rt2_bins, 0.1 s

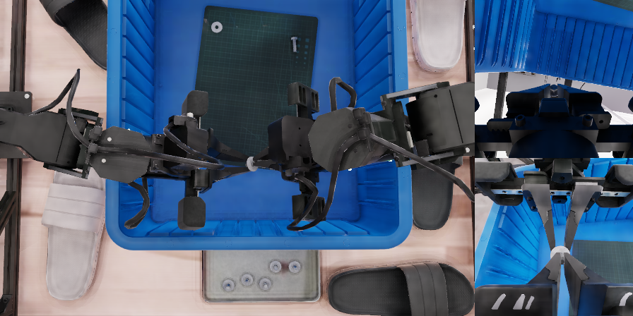R -83 -28 229, -13 76 -64, 98 2 -17, 3. L -86 -2 212, -6 -95 -32, 98 -1 -18, 10. Camera -118 -7 861, 6 2 -100, 0 -100 -2

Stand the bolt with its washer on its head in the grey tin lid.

0 128 128 128 128 128 128 255 128 128 128 127 127 128 255
